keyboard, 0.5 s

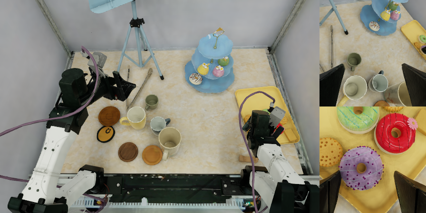R 414 910 383, 56 61 55, 72 -5 -69, 79. L -148 625 452, 63 25 74, 77 -37 -53, 89. Camera 950, -3 87 49, 100 4 0

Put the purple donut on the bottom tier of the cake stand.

R> f13
